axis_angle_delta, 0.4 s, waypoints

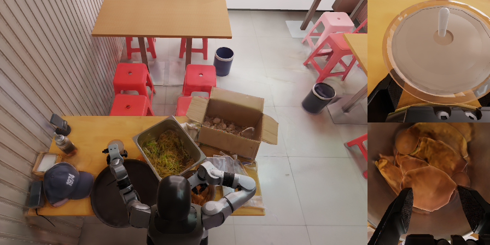R 175 -96 95, -14 20 -97, 83 56 0, 56. L 374 337 55, 74 24 -63, 30 -95 0, 76. Camera -151 -12 1193, 54 -1 -84, 0 -100 2

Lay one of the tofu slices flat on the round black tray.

right position: -0.1 0.5 1.2; rotation: 0.82 0.45 0.36 0.3; gripper: 5.3
left position: -0.1 0.2 0.5; rotation: 0.19 -0.08 -0.98 0.5; gripper: 7.3
